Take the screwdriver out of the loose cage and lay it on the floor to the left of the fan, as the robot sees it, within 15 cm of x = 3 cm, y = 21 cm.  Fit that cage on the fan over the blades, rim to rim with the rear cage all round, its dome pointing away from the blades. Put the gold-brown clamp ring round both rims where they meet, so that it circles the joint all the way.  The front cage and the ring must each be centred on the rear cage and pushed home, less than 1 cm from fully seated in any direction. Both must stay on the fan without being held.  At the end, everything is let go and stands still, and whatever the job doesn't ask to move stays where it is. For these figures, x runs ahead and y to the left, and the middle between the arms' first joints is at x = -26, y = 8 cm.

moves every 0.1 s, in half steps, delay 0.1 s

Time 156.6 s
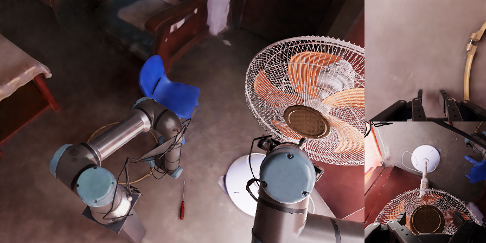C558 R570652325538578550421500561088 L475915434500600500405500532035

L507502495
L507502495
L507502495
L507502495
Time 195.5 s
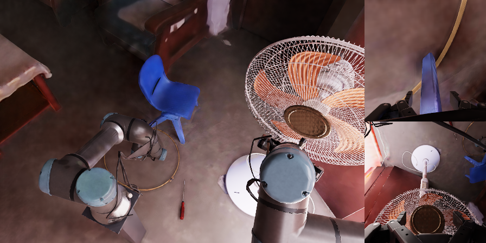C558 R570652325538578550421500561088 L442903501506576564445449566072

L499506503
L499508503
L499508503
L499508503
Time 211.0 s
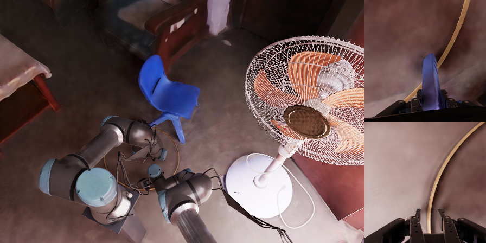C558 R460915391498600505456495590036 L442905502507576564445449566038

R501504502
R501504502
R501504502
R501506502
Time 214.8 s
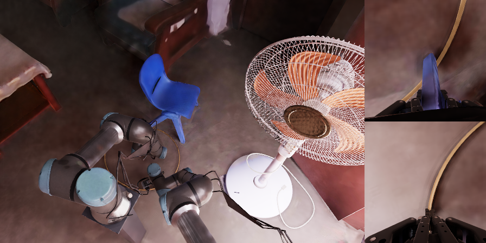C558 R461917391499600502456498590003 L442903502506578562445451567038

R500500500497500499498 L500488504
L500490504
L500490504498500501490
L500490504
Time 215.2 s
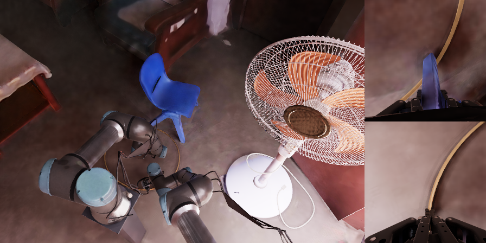C558 R460917392499600501456498590003 L442902502506579561445451568038

L500490504496500502490
R502502499497500499498 L500488504
L500488504
L502490504
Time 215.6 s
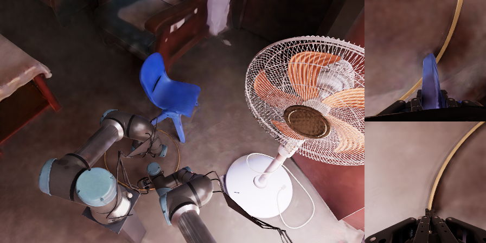C558 R461917391499600501456499590003 L442901503505580560446452569038

L502492504
L502494504
L500496504
L500496504
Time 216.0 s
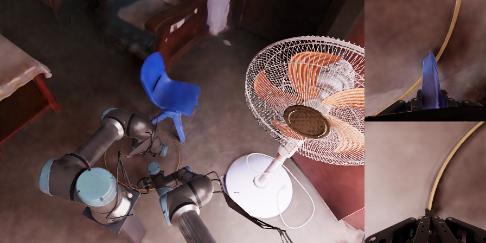C558 R461917391500600500456500590003 L442901503505580560446452569038

L500496504
L500496504
L502498504
L502498504
L501498502
L501498502
R499498498 L501498502
R498498496 L499498503
R499498494 L499498503
R499498494 L501498502
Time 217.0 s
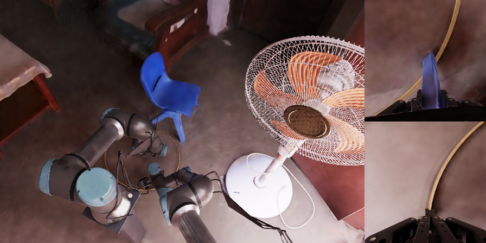C558 R461917391500600500456500590003 L442901503505580559446452569038

R497498493 L501498502
R497498493 L501498502
R497498493 L501498502
R500500500 L501498502
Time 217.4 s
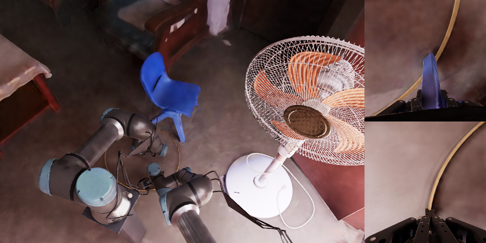C558 R461917390500600500456500590003 L442901503505580559446452569038

R500500500 L499498503
L499498503
hold
R500498500
R499498498
R500498496497500499498
R499496494
R499496494
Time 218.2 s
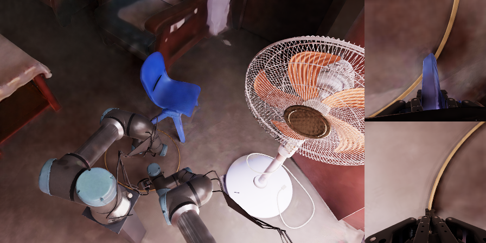C558 R461917390500600500456500590003 L442900503505580560446452569038

R499496492
R499496492
R499496492
R498496495
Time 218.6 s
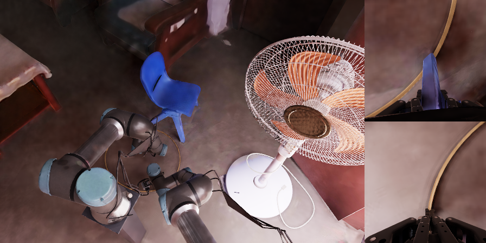C558 R461917389500600499456501590003 L442900503505580560446452569038

R498496495
R498496495
R498496495
R496496495
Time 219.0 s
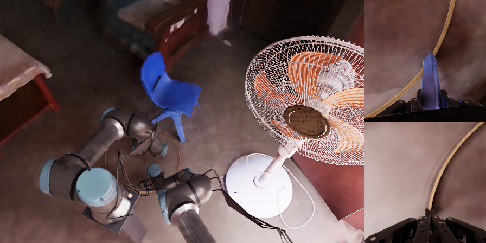C558 R461917388500600498456501590003 L442900503505580560446452569038

R496496495
R496496495
R496496495
R496496495
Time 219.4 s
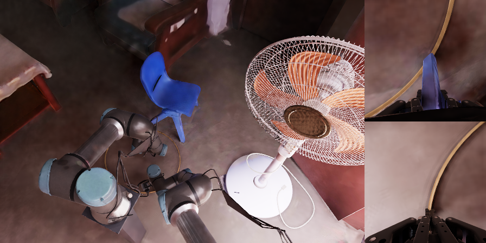C558 R461917387500600498456502590003 L442900503505580560446452569038

R498496495
R498496495
R498496495
R496496495
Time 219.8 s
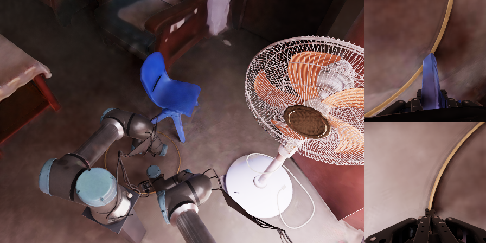C558 R461917386500600498456502590003 L442900503505580560446452569038

R496496495
R496496495
R496496495
R496496495
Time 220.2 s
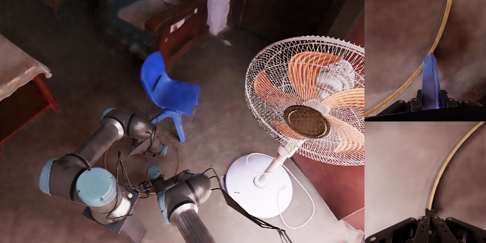C558 R461917385500600498456502590003 L442900503505580560446452569038

R498496495
R498496495
R498496495
R496496495
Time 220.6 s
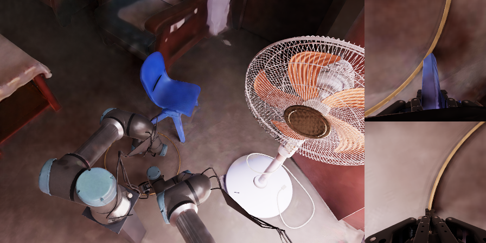C558 R461917384500600498456502590003 L442900503505580560446452569038

R496496495
R496496495
R496496495
R496496495
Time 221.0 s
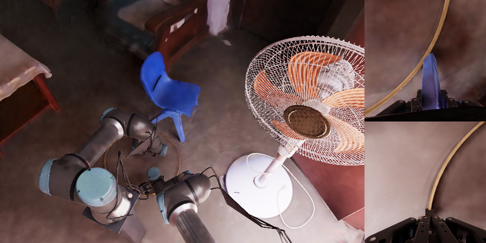C558 R461917383500600498456502590003 L442900503505580560446452569038

R498496495
R498496495
R498496495
R497496497
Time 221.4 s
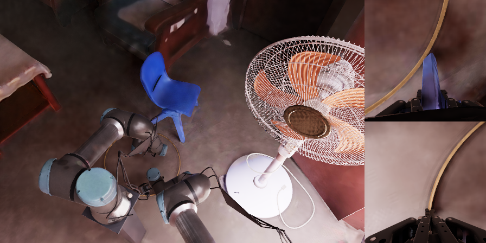C558 R461917382500600498456502590003 L442900503505580560446452569038

R497496497
R496496495
R496496495
R496496495
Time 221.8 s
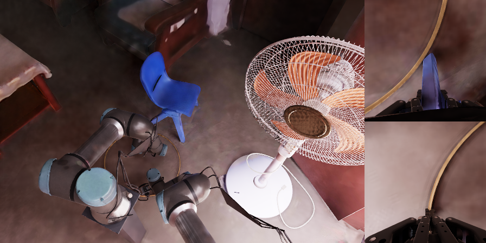C558 R461917381500600498456502590003 L442900503505580560446452569038

R496496495
R498496495
R498496495
R498496495
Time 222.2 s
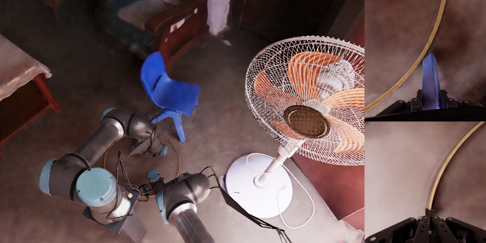C558 R461917380500600498456502590003 L442900503505580560446452569038

R496496495
R496496495
R496496495
R496496495
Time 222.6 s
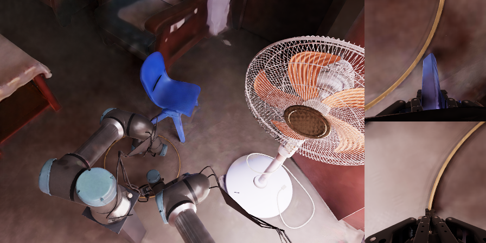C558 R461917379500600498456502590003 L442900503505580560446452569038

R496496495
R496496495
R498496495
R497496497
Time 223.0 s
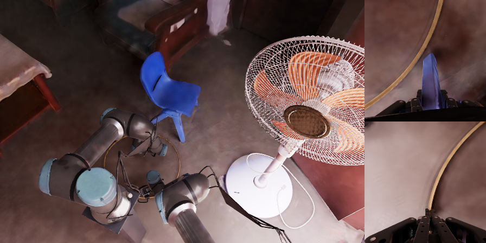C558 R461917378500600498456502590003 L442900503505580560446452569038

R497496497
R496496495
R496496495
R498496495
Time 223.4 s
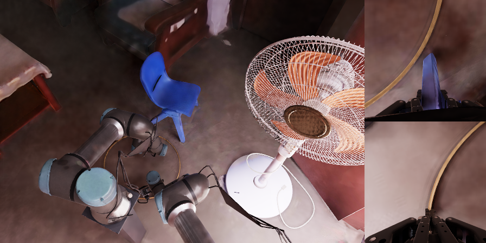C558 R461917377500600498456502590003 L442900503505580560446452569038

R498496495
R498496495
R496496495
R496496495
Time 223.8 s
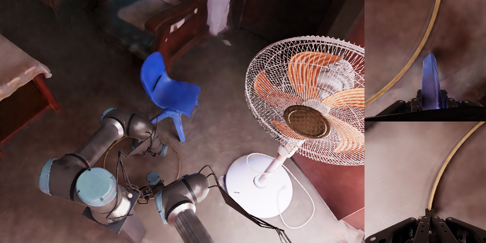C558 R461917376500600498456502590003 L442900503505580560446452569038

R496496495
R496496495
R496496495
R496496495
